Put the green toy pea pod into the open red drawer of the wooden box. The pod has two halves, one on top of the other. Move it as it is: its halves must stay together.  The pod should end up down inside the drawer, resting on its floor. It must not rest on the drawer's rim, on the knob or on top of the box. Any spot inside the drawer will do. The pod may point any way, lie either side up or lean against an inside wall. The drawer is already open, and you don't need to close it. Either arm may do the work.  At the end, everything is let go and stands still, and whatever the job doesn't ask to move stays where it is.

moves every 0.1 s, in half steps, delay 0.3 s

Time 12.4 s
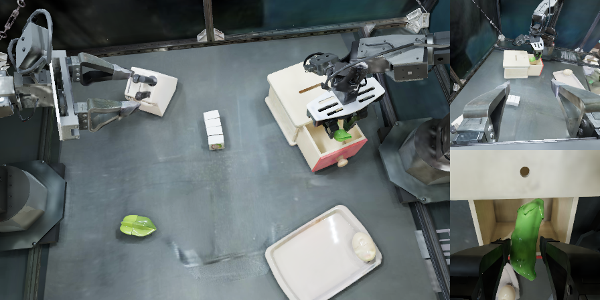C565 R557682346506599491407503463030 L462624337592530527531488406063

R504536504
R504524500504498500490
R502512498502500500514
R502506496502500500512
R502502496502500500510
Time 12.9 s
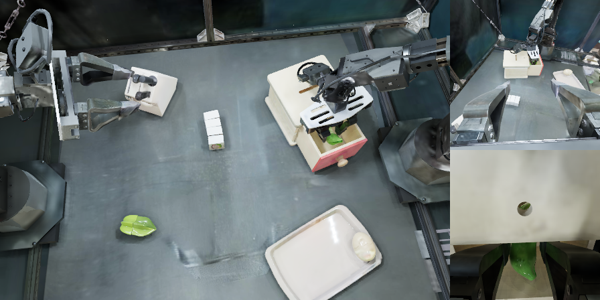C565 R557694350507600495408505462030 L462624337592530527531488406063

R502502496
R502500496
R502500496
R502486496498500500500
R500470498
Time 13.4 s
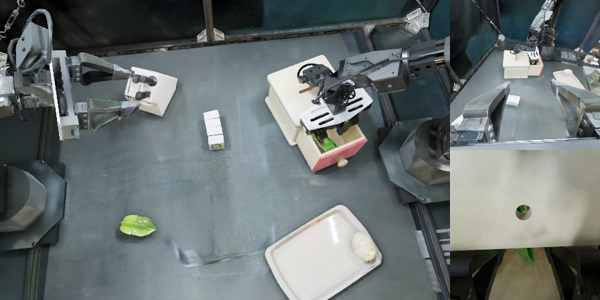C565 R557695350507600496408505462041 L462624337592530527531488406063

R499438490494502501500
R496412481493504505500
R501398470491502505500
R504396464493502505500
R504398456494502503523
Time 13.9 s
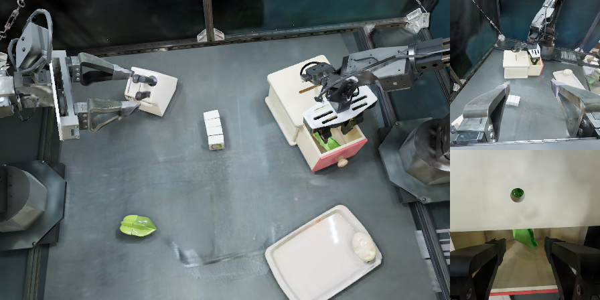C565 R559688348508599493407505463041 L462624337592530527531488406063

R507400454496502504523
R503432470496500504513
R497462486
R492484497
R492488499
